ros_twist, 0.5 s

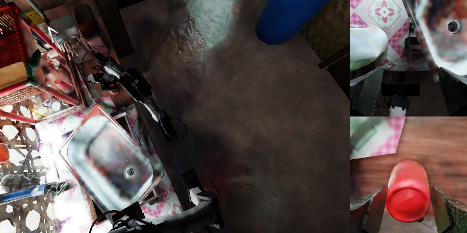R 212 -577 63, 54 1 -84, 2 -100 0, 67. L 278 156 305, 49 1 -87, 0 -100 -1, 87. Camera 35 6 1054, -11 -22 -97, -90 43 0

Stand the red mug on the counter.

right_twist: {linear: {x: -0.001, y: 0.001, z: -0.003}, angular: {x: 0.01, y: 0.00, z: 0.00}}
right_gripper: {position: 0.079}
left_twist: {linear: {x: -0.005, y: -0.010, z: -0.020}, angular: {x: 0.00, y: 0.00, z: 0.09}}
left_gripper: {position: 0.054}
